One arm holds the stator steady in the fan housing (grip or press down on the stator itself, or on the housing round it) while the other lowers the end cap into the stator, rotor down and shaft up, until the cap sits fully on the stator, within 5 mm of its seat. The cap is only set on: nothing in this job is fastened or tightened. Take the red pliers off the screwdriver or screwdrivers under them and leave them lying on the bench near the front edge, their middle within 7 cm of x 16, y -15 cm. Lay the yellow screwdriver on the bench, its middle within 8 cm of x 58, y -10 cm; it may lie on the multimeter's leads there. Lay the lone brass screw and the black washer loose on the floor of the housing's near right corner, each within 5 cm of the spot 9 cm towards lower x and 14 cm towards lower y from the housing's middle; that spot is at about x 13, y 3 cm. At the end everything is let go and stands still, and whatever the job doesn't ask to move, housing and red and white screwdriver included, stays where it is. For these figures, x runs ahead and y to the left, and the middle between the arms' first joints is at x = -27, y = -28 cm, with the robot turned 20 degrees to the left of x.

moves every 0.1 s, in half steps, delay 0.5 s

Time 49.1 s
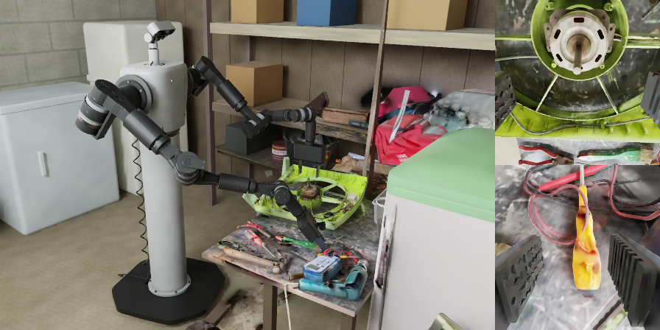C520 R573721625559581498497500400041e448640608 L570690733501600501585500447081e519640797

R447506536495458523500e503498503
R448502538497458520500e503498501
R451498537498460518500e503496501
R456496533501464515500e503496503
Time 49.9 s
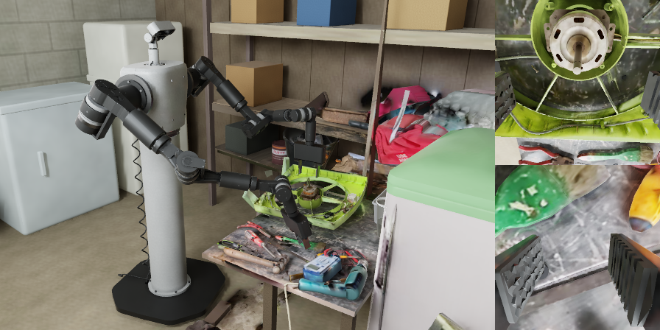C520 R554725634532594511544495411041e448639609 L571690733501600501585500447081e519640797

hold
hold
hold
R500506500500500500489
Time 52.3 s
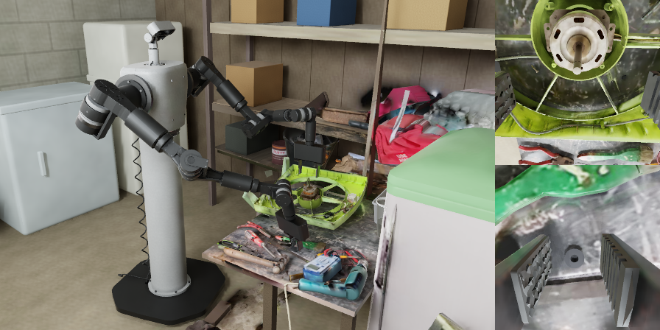C520 R549731639523596516560499420031e450638614 L570690733501600501585500447081e519640797

R501504502
R498504501
R500502500
hold
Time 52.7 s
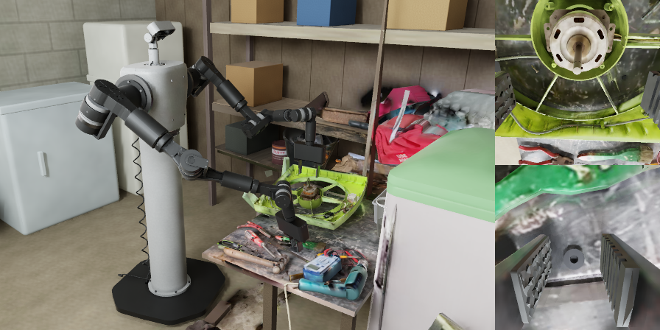C520 R549733639523596516560499420031e451638614 L570690733501600501585500447081e519640797

hold
hold
hold
R500504500
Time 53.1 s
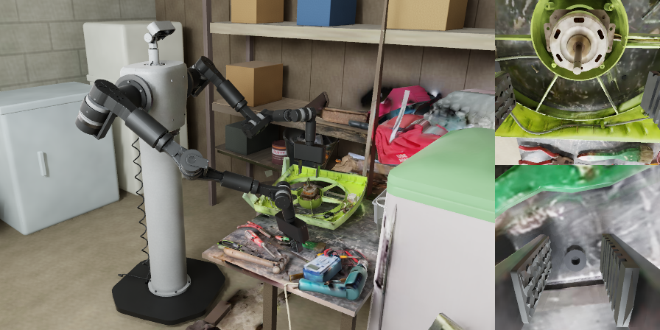C520 R549733639523596516560499420031e451638615 L570690733501600501585500447081e519640797

R499508503
R498506501
R500504500
hold
hold
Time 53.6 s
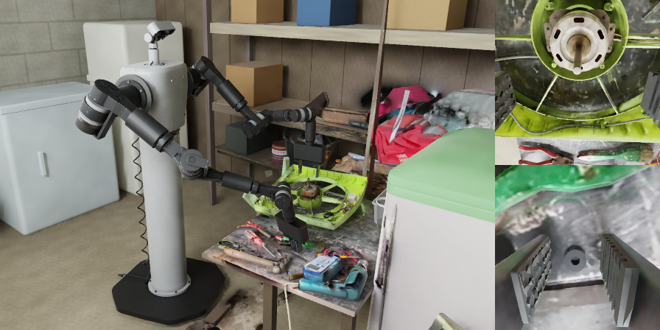C520 R549734639523596516560499420031e451638615 L570690733501600501585500447081e519640797

R500500500500500500479
R500500500500500500479
R500500500500500500491
hold
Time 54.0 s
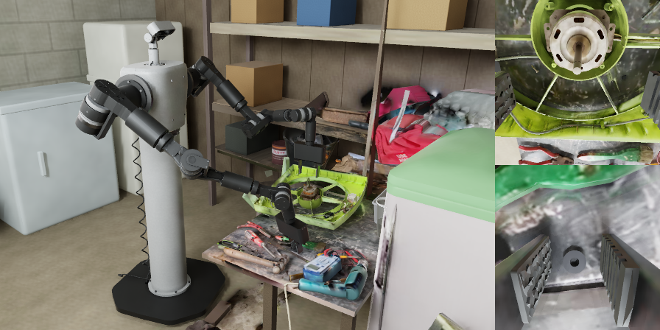C520 R549735639523596516560499420031e451638616 L570690733501600501585500447081e519640797

hold
hold
R500490500500500500506
R500476500
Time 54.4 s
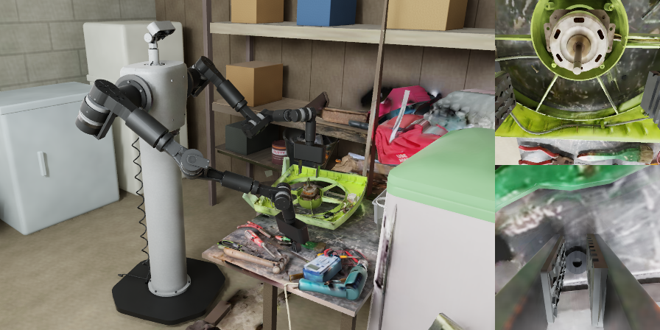C520 R549735639523596516560499420013e451638616 L570690733501600501585500447081e519640797

R500470500
R501472496
R501472497
R501472497
R501472497
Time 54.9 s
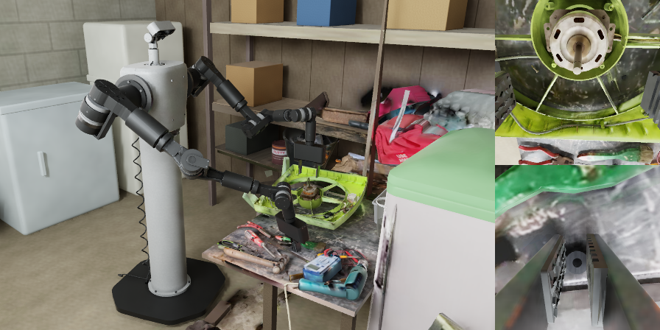C520 R549733640523596517560500420013e451638615 L570690733501600501585500447081e519640797

R501476497
R501488497
hold
hold
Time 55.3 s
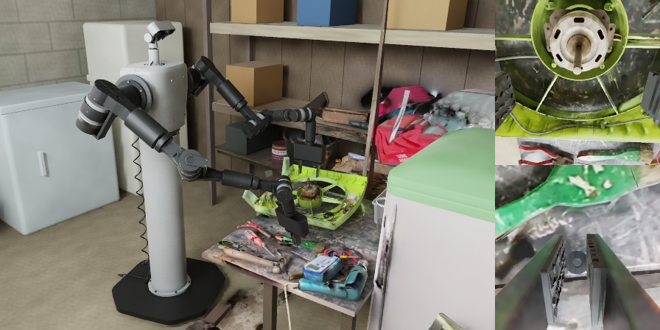C520 R549727641523596517560500420013e450638612 L570690733501600501585500447081e519640797

hold
R498500507e501502502
R494502525501504502500e499506509
R488502551503506503500e499510520
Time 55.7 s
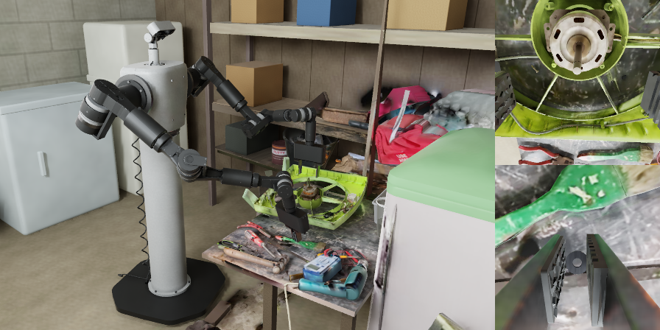C520 R549723640523596517560499420013e450638610 L570690733501600501585500447081e519640797

R482502574504508505500e499516526
R474502601504510505500e496520536
R469500620506512504500e494524543
R464496630506514504500e493526547
R458490638508516506500e491526552
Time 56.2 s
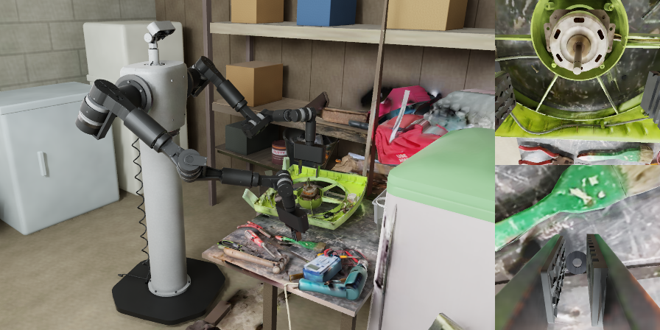C520 R549723642523596516558500418013e449638611 L570690733501600501585500447081e519640797

R454484644508518506500e490526555
R449480643510518503500e488526555
R447474642509518501500e485526554
R445472632510520503500e485522554
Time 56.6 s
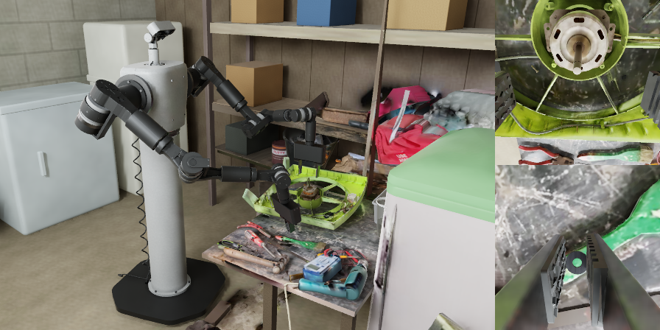C520 R543723663521596517549505413013e449642618 L570690733501600501585500447081e519640797

R446466623511518502500e487520552
R450464609511516500500e486516545
R455466595509514501500e487514541
R464472577509512501500e489510536
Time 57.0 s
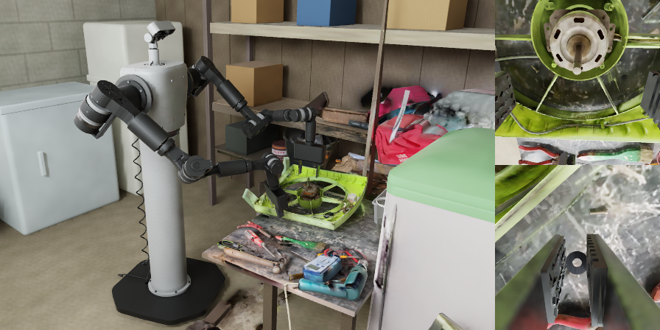C520 R535720688521596520537511408013e447647627 L570690733501600501585500447081e519640797

R473478556506510500500e492506526
R484486533502506499500e495504517
R495492515e498502507
R498498505
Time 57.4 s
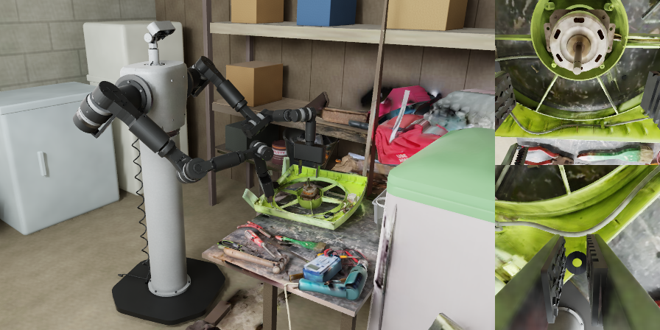C520 R523713714522595524521519404013e444651638 L570690733501600501585500447081e519640797

hold
hold
hold
hold
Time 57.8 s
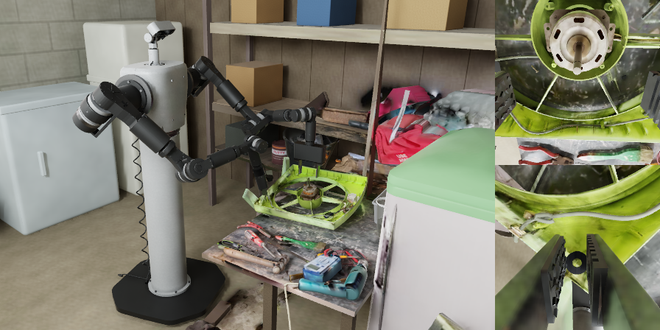C520 R519709724524594525515522404013e443653643 L570690733501600501585500447081e519640797

R503512501
R503524503
R502528506
R503528508
R503528508
R500528506e504496501
R502528506e504494501
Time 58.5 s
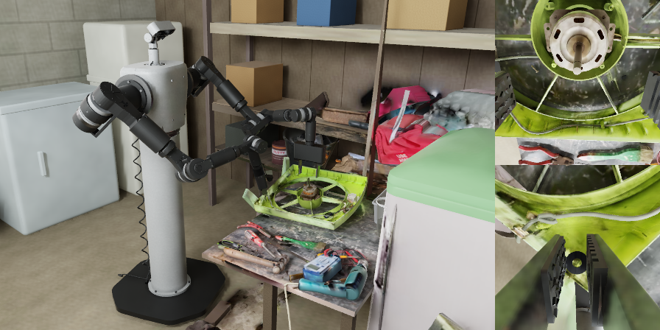C520 R519710724524594526514523404013e443653644 L570690733501600501585500447081e519640797

R503522503
R502522506
R502526506
R504526505
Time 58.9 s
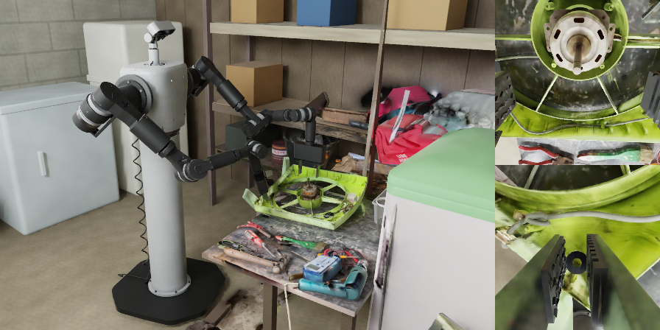C520 R520716726524594526515523404013e442653645 L570690733501600501585500447081e519640797

R503528508
R503528508
R500522506
R499514504
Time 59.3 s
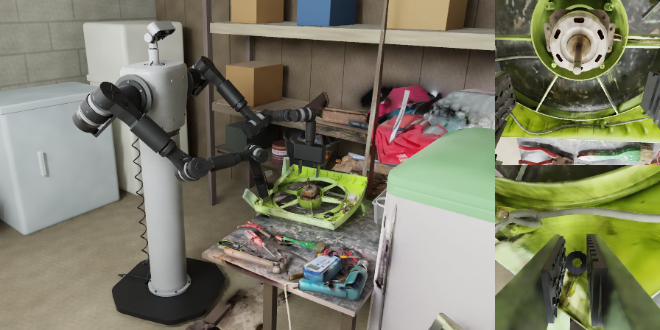C520 R520721726524594525515522404013e442653647 L570690733501600501585500447081e519640797

R501510504e506492500
R501506502502498499514e507492495
R502502499500498500508
hold
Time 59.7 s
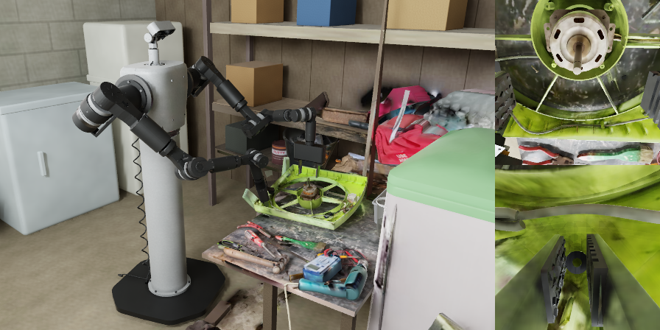C520 R521727728524594525515522404013e442653649 L570690733501600501585500447081e519640797

hold
hold
hold
hold
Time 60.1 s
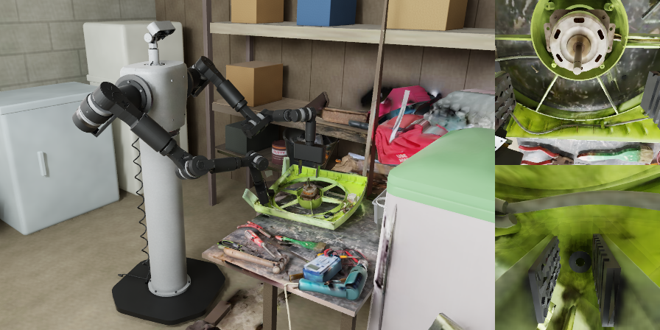C520 R521729729524594526515523404022e442652649 L570690733501600501585500447081e519640797

R497488497
R496476495
R497472492
R497472492
R495472493
R495472493
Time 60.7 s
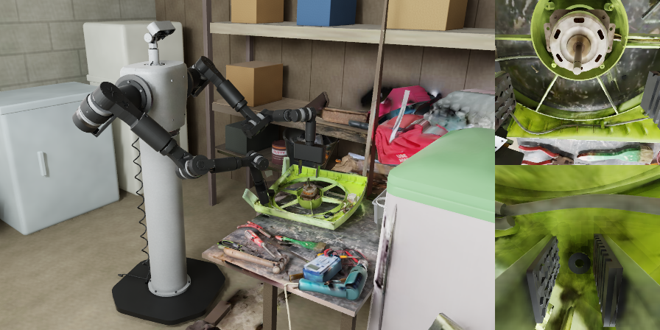C520 R521729728523594526515523404022e442652649 L570690733501600501585500447081e519640797

R497474492
R499482496
R499480496
R496476495
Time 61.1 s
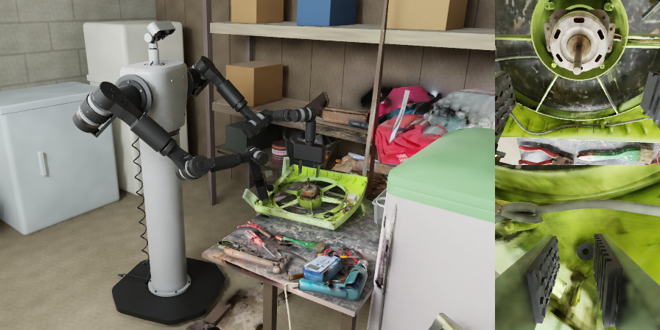C520 R520723728523594526516523404022e443652647 L570690733501600501585500447081e519640797

R497472492
R498476494e510488481
R499488496e510490486
R502498495
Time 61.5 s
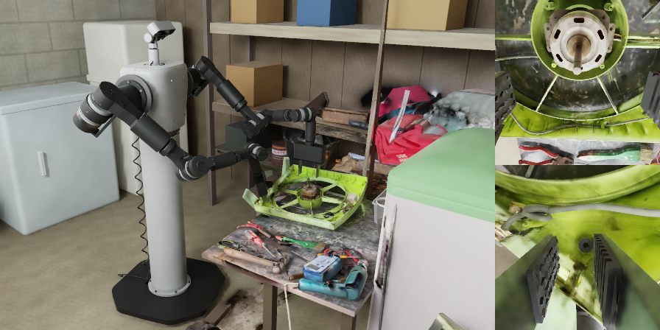C520 R519718727523594526516523404022e443651644 L570690733501600501585500447081e519640797

hold
hold
hold
R495506480499506504500e496506489
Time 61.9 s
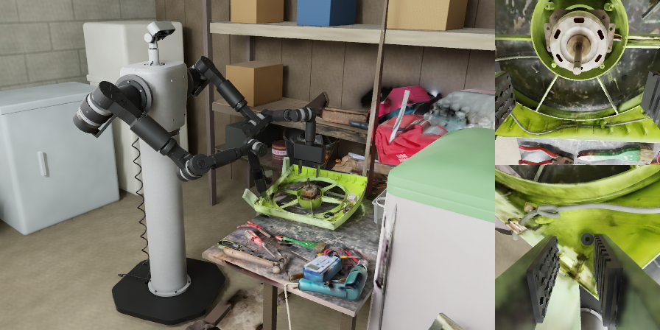C520 R518713726523594527516523404021e444650642 L570690733501600501585500447081e519640797

R482520426498520511500e484522455
R461538357495540521500e465542413
R439550299491554529500e445554382
R420550265487562530500e426554365
R405540260484564527500e414546361
R399528277483558523500e414532372
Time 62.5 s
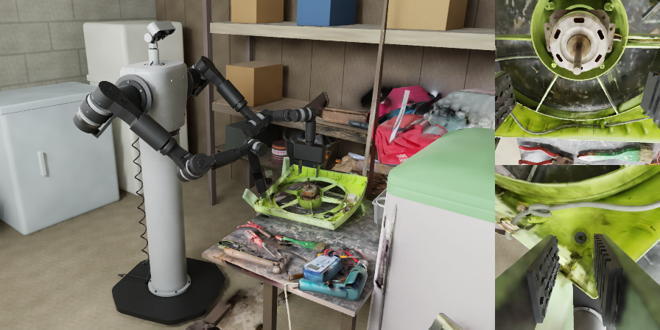C520 R517714722522594525511523403021e444651638 L570690733501600501585500447081e519640797

R410516320483544517500e426520399
R440508386486526509500e450510437
R475504454495510504500e480504473
R495502491
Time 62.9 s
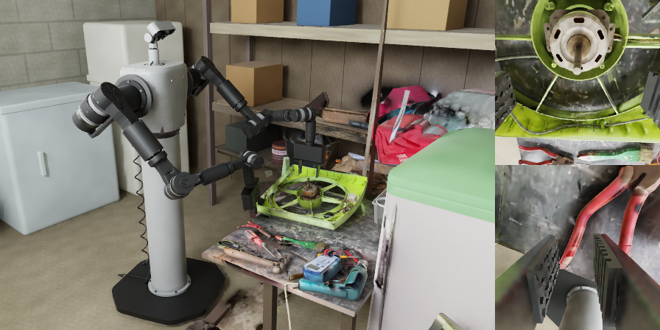C520 R504722682510599512468514406021e433660617 L570690733501600501585500447081e519640797

hold
hold
hold
R501506504500508500494
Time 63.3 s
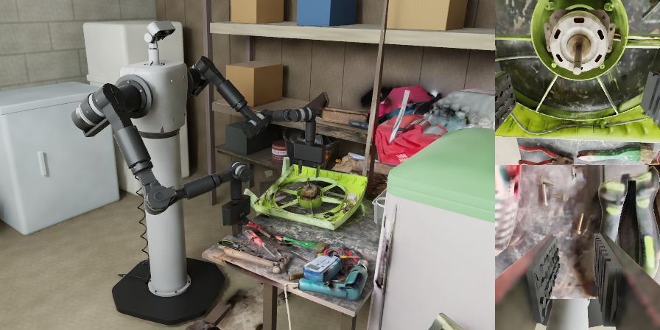C520 R489725651502600500443501418021e421664599 L570690733501600501585500447081e519640797

R504512505500514500494
R503514508500514500500
R502514506500512500500
R502512506500510500500
R502510506500510500500
R499510504
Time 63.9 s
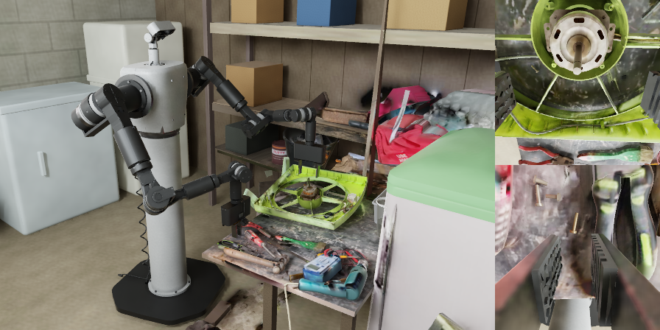C520 R489725651501600500440501420018e420664599 L570690733501600501585500447081e519640797

R499510503
R500508500
R500508500
R500506500
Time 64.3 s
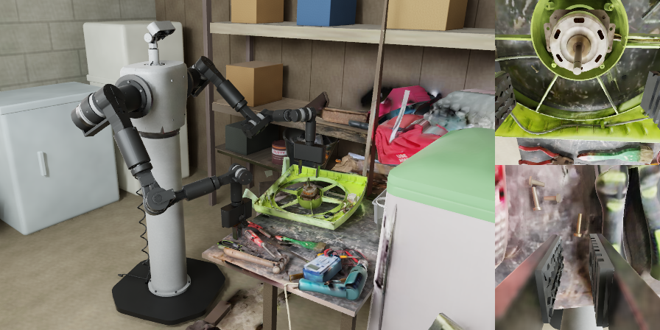C520 R489728651501600500434501425016e420666601 L570690733501600501585500447081e519640797

R498506501
R500506500
R500506500
R500506500
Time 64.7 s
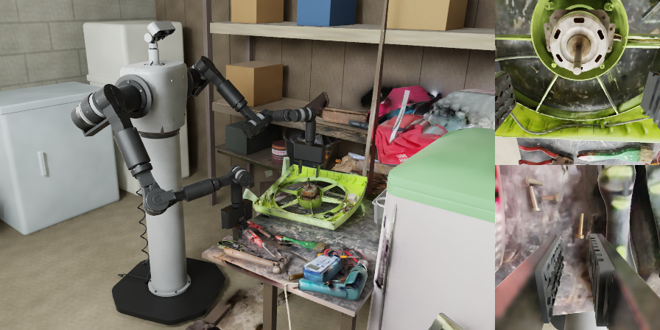C520 R490729652501600500432501427016e419667602 L570690733501600501585500447081e519640797

R500504500
R498504501
R499504503
R500506500
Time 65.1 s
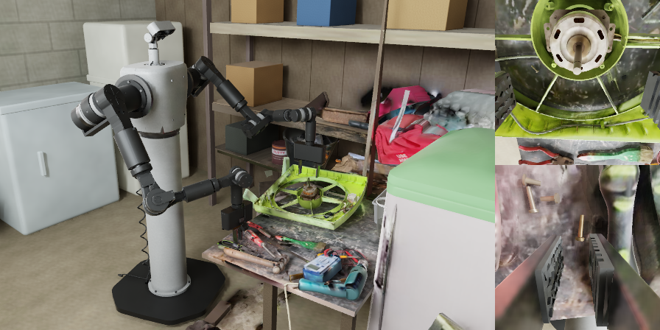C520 R490731652501600500431501427016e419667602 L570690733501600501585500447081e519640797

R500506500
R498504501
R498502501
R499504498
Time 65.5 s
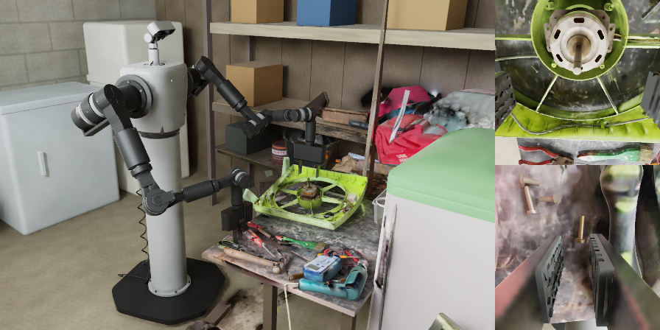C520 R490732652502600500431501427016e419667602 L570690733501600501585500447081e519640797

R499504498
hold
hold
hold
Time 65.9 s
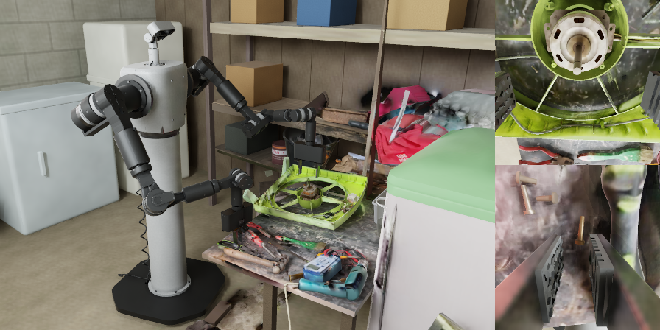C520 R490732652501600500431501427016e418667602 L570690733501600501585500447081e519640797

hold
R500504500
R500506500
R498508501
R500510500
R500508500
R499504498
